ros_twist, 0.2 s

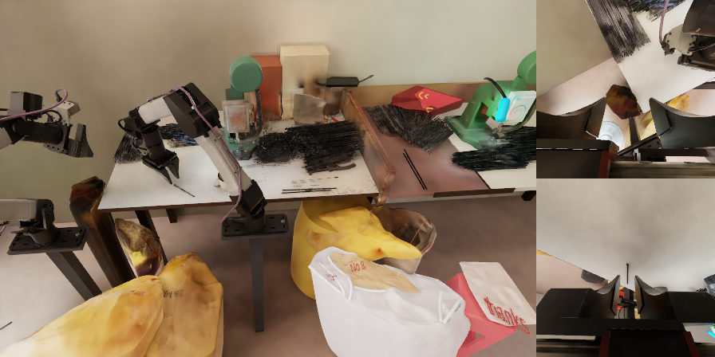R 224 -28 40, -4 -7 -100, 75 -66 2, 29. L 234 241 176, 67 -35 -66, -46 -89 0, 87. Camera -640 -297 818, 73 -6 -68, -8 -100 0

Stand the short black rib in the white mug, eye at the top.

right_twist: {linear: {x: 0.000, y: 0.001, z: 0.000}, angular: {x: 0.00, y: -0.02, z: 0.00}}
right_gripper: {position: 0.028}
left_twist: {linear: {x: 0.001, y: 0.002, z: 0.000}, angular: {x: 0.00, y: 0.00, z: 0.00}}
left_gripper: {position: 0.087}
